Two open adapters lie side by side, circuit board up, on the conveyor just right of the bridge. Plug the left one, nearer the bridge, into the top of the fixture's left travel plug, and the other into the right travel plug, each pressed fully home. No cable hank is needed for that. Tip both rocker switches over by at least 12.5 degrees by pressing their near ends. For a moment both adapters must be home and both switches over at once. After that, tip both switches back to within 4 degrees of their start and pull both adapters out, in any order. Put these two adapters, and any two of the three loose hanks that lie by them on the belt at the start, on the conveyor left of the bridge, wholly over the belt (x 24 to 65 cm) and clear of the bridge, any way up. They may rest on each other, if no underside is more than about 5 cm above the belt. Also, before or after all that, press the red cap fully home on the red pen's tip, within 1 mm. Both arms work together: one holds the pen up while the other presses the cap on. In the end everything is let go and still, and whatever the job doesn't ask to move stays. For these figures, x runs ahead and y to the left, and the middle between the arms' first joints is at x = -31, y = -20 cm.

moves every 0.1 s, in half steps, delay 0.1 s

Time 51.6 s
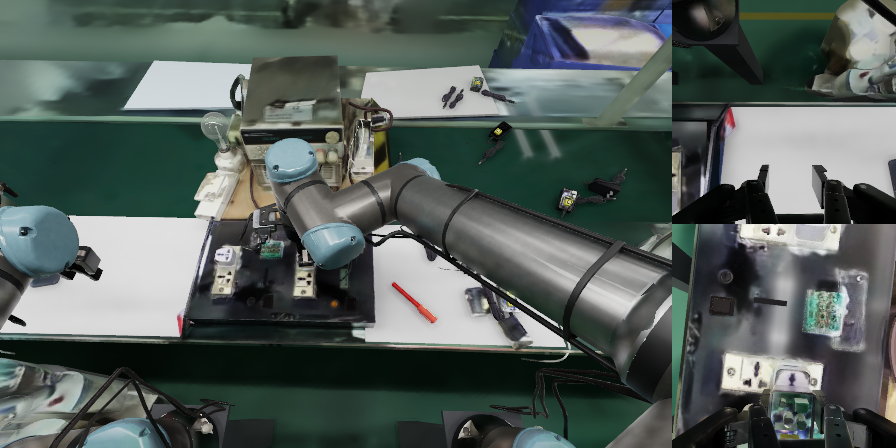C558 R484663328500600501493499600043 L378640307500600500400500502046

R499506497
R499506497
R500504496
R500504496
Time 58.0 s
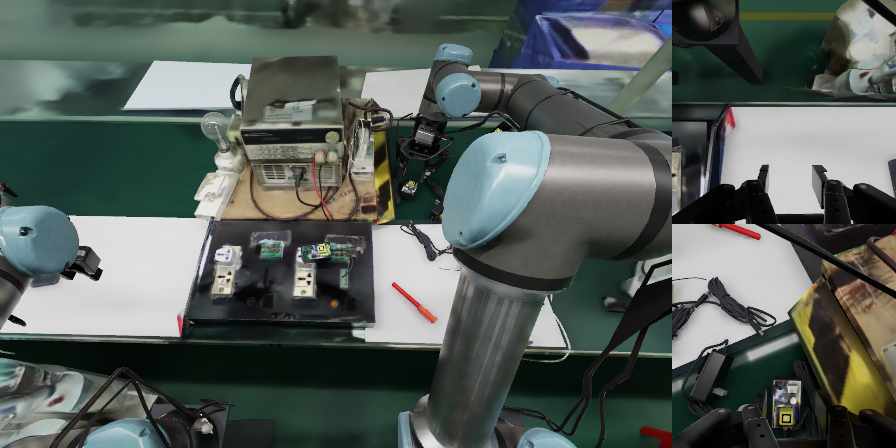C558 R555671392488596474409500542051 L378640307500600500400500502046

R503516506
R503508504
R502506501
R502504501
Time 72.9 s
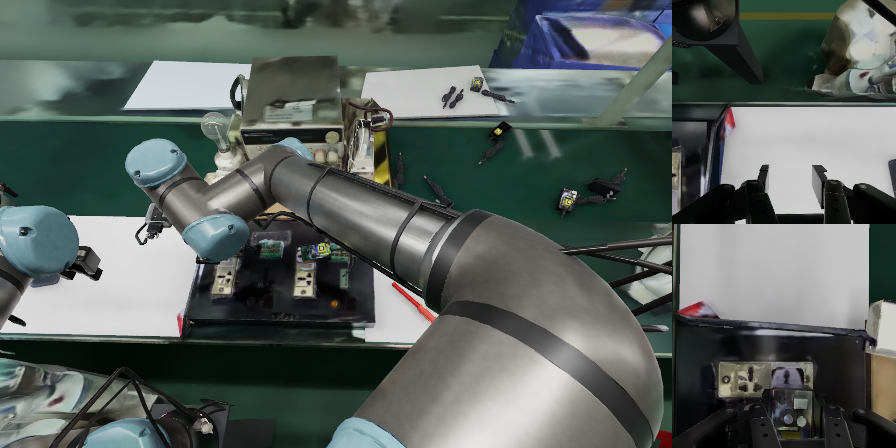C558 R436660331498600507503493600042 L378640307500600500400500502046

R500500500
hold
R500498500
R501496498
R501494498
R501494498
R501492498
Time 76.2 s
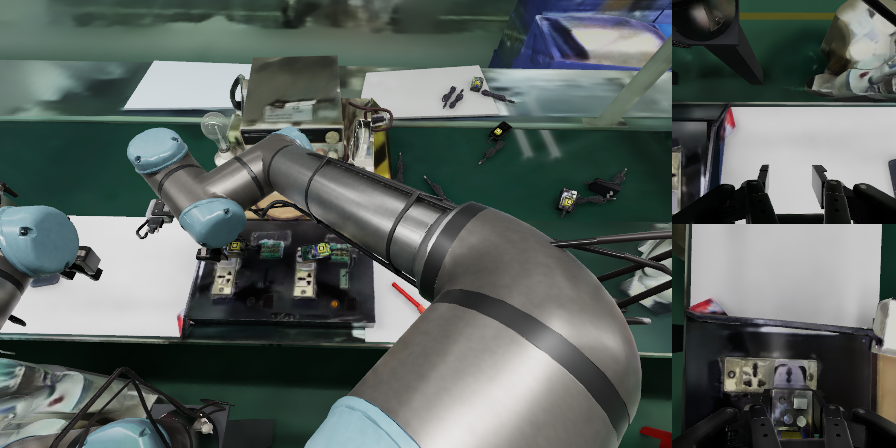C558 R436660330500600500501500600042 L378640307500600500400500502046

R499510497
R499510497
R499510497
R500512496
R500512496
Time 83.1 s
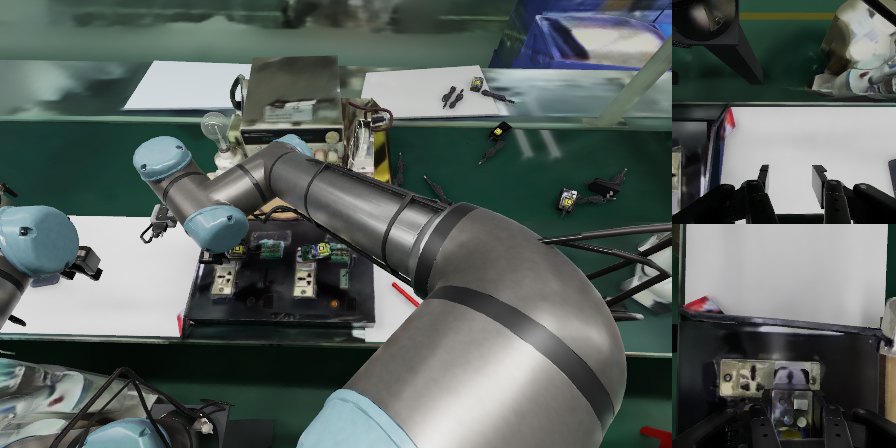C558 R436664330500600500501500600042 L378640307500600500400500502046

R496498507
R496498507
R496498507
R496496507
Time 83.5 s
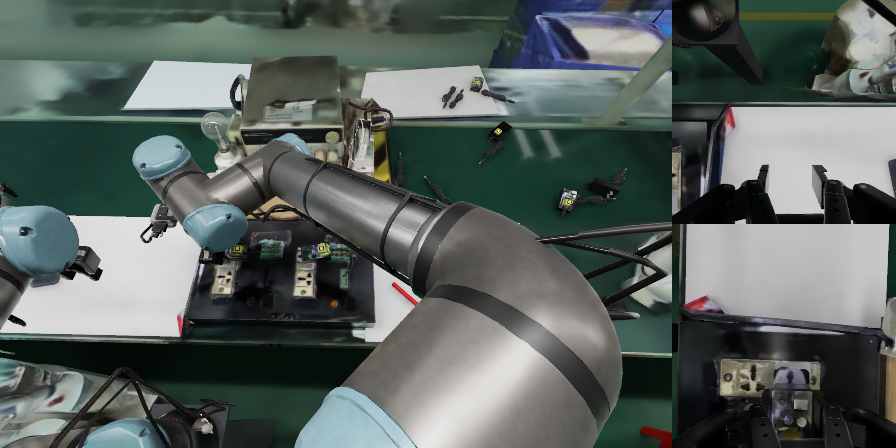C558 R436664330501600500501500600042 L378640307500600500400500502046

R496496507
R496496507
R496496507
R496496507
R496496507
R496496507
R496496507
R497496505
R497496505
R496498507
R496498507
R496498507
R496498507
R496500507
R496500507
R496500507
R496500507
R496500507
R496500507
R496500507
R497500505
R496500507
R496500507
R496500507
R496500507
R497500505
R497500505502500501519
R497500505502500501519
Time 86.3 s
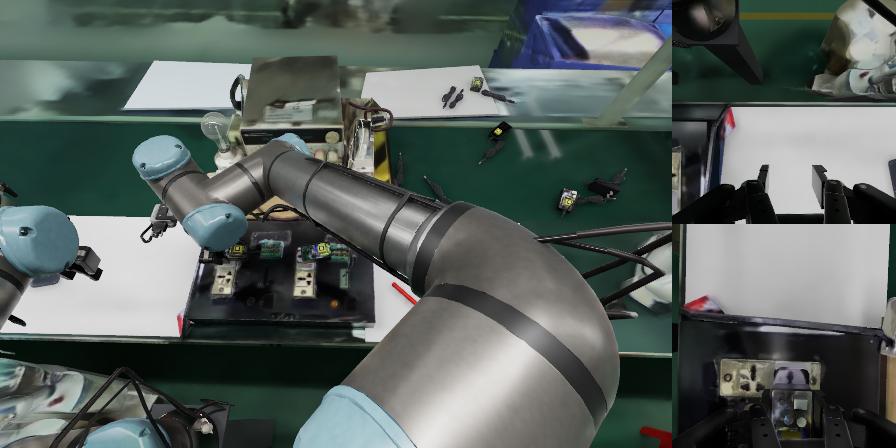C558 R436664330501600499501501600042 L378640307500600500400500502046

R496500507502500501519
R496500507502500501519
R500500504502500501515
hold
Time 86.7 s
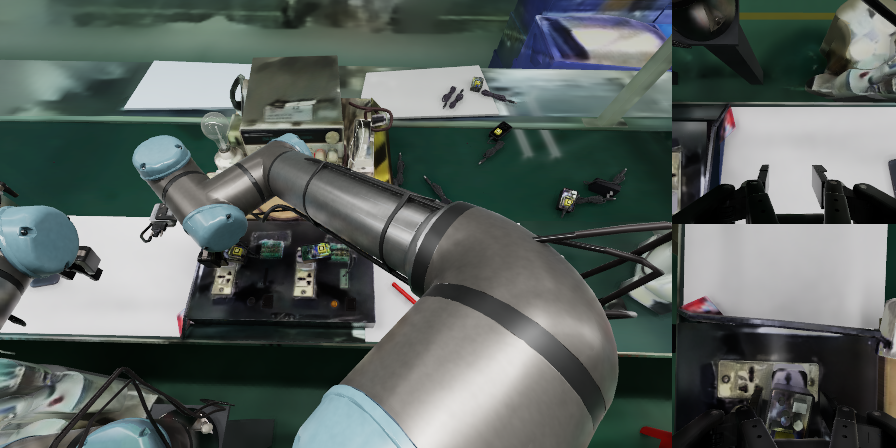C558 R436664331500600500501500600060 L378640307500600500400500502046

hold
hold
hold
hold
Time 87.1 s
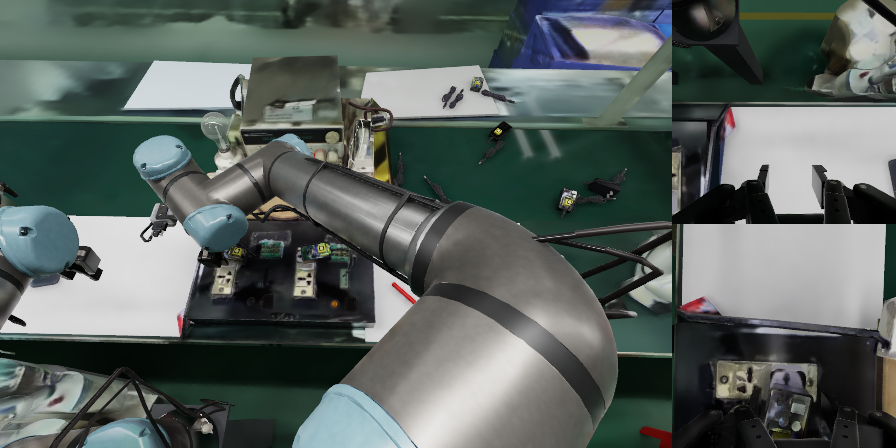C558 R436664331500600501501499600061 L378640307500600500400500502046

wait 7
R498486499
R498472499
R506442497500496500460 L513502500500500500460
R512414495500492500460 L525504500500500500460
R544420481500472500460 L561508496500500500460
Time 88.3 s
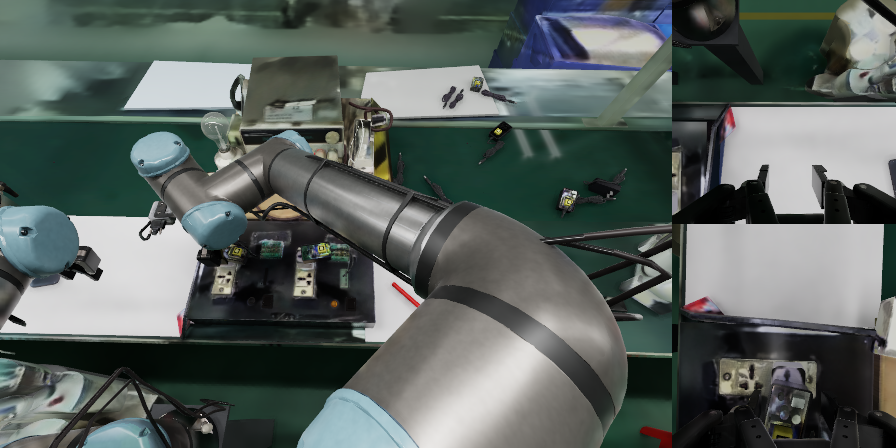C558 R436661331500600500501500600061 L379640307500600500400500503046

R574432467500454500490 L594512493
R614454452500430500460 L635518488498500499467
R646476435500410500466 L669522486498500499482
R666488427500398500480 L690524483500500500495
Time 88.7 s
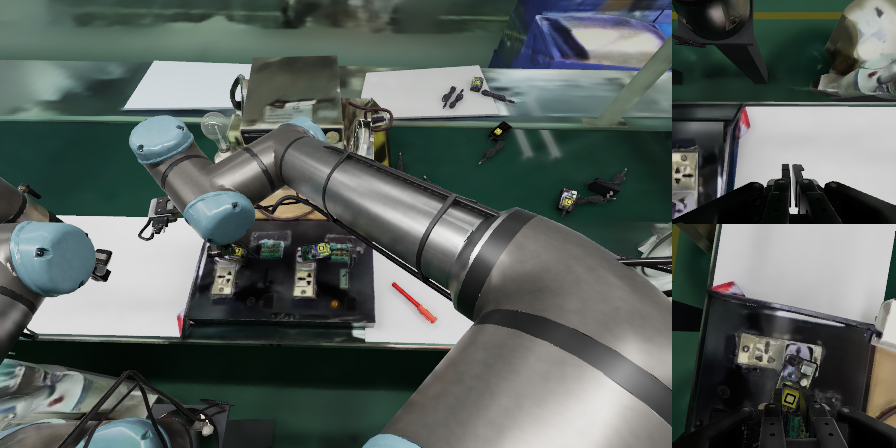C558 R444652328500600500484500599021 L389641306500600500400500503006

R678494420500390500480 L704526482500500500495
R684498419500386500490 L710528480
R687500416498384499500 L713528480
R687500416497384501500 L714528480
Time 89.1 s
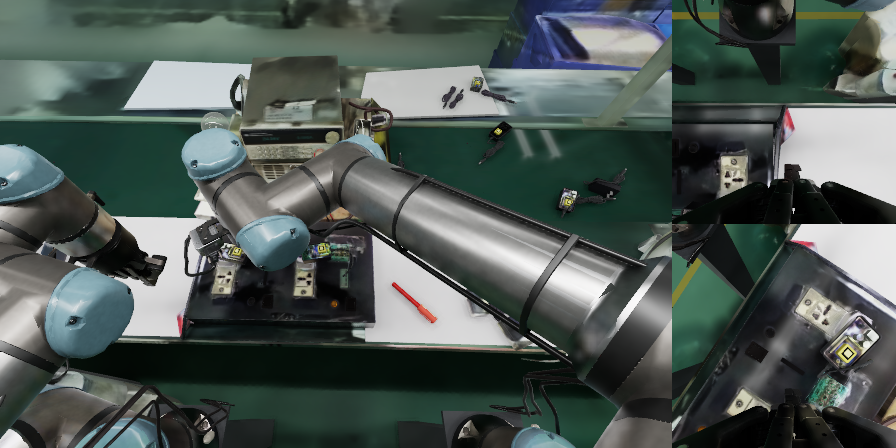C558 R465651319500600500443500582000 L413644305500600500400500503000

R688502414497384501500 L715528479
R686502415499386502500 L712532481
R683504416500388500500 L708536479
R662526425500400500500 L677560483
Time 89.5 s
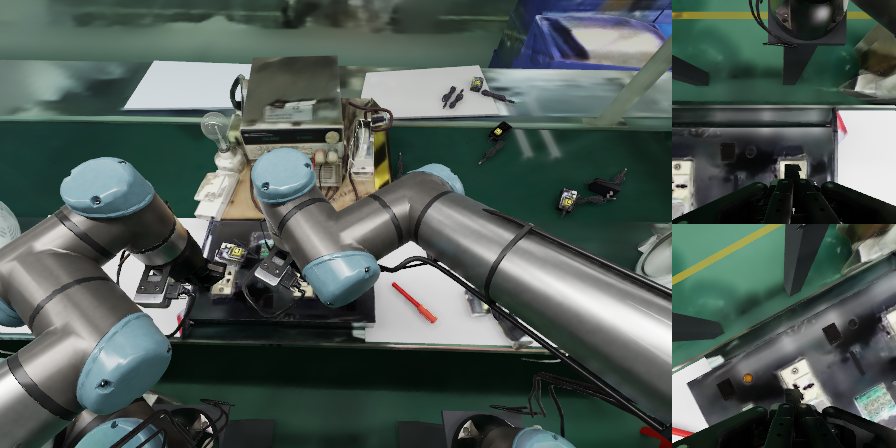C558 R488651309500600500411500546000 L438648303500600500400500503000

R641548435500412500500 L646582485
R602584453500436500500 L599602489
R567610468500458500500 L559616491
R537610481500476500500 L531606494
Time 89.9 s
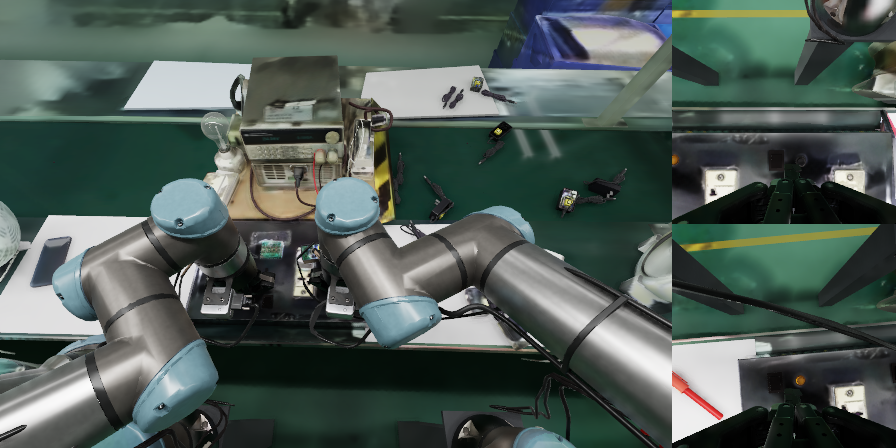C558 R505656301500600500401500510000 L457656302500600500400500503000

R519602490500488500500 L514594496
R510582494500494500500 L505574498
R505564498 L501558498
R503544499 L500538500
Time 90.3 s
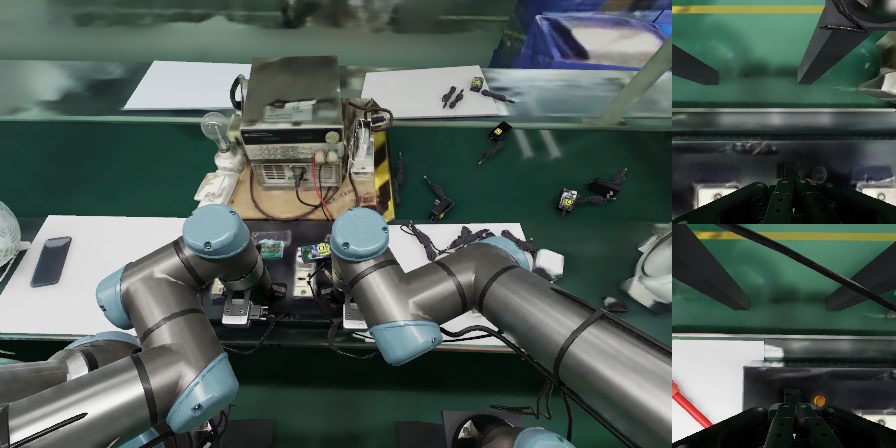C558 R509668299500600500400500503000 L460668301500600500400500503000

R501528498 L498524499
R500516500 L498514499
R500508500 L498508499
R500504500 L500504500
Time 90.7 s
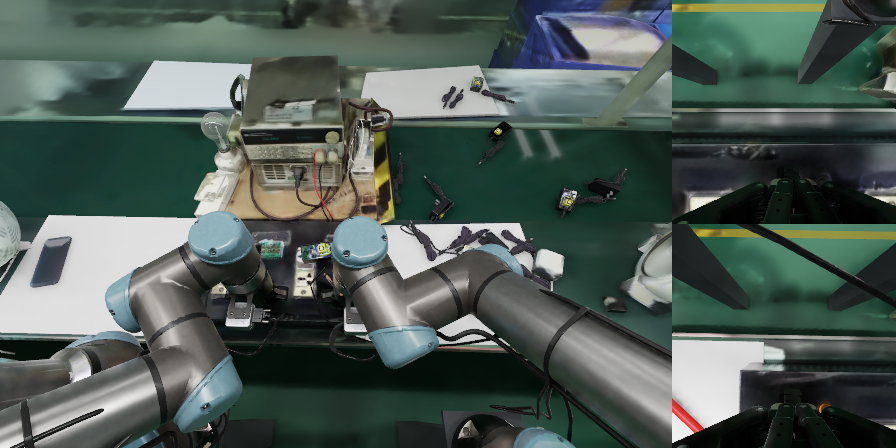C558 R509672299500600500400500502000 L460671301500600500400500503000

hold
R500504500 L500502500
L500502500
L500504500
R500504500
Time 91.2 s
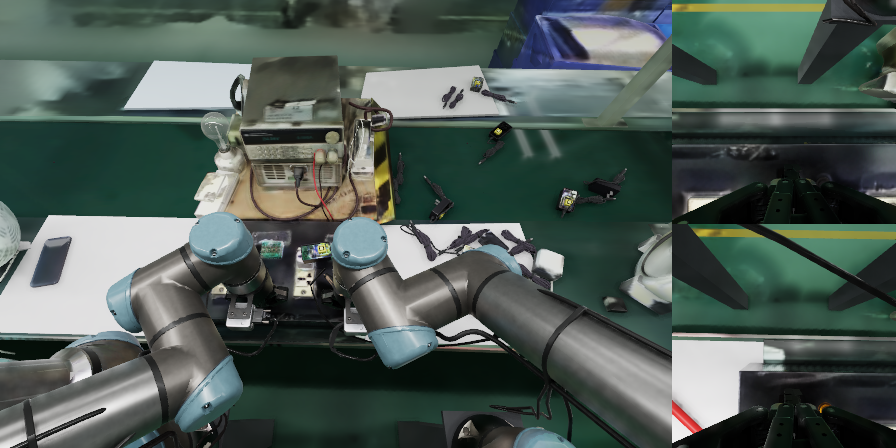C558 R509672299500600500400500502000 L460672301500600500400500503000

L500504500
hold
R500504500 L500504500
hold
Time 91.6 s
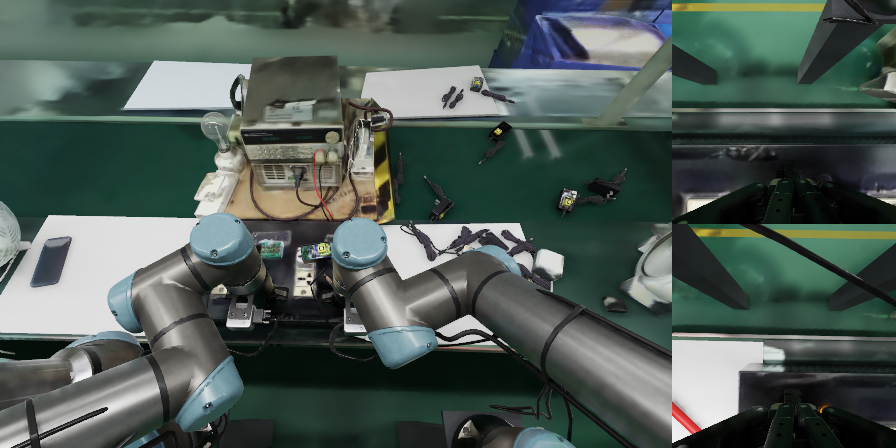C558 R509673299500600500400500502000 L460672301500600500400500503000

L500504500
R500504500
L500504500
R500504500
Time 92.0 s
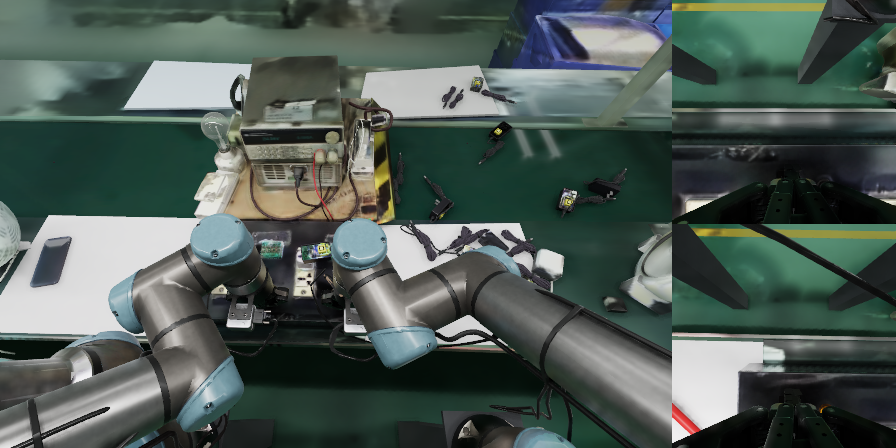C558 R509673299500600500400500502000 L460673301500600500400500503001

R500504500 L500504500
R500504500
R500504500 L500504500
R500500500 L500500500
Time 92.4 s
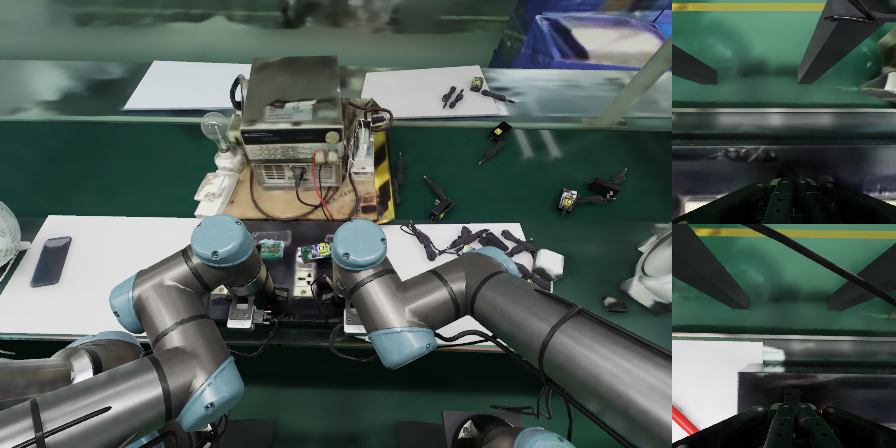C558 R509674299500600500400500502000 L460673301500600500400500503001

hold
L498498499
R501496498
R501494498
R500492496
